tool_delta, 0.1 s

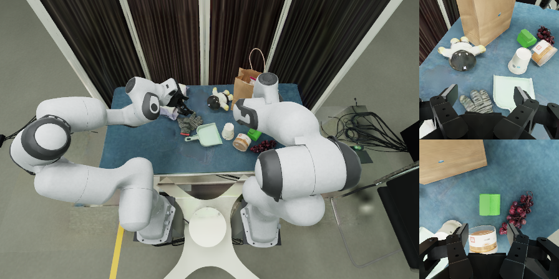R 240 960 604, 8 99 10, 80 -1 -60, 55. L -95 941 673, 64 73 24, 35 -1 -94, 80. Camera 1159, 1 89 46, 100 -1 0

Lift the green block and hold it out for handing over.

R507494541500502501501 L500500500500500500499
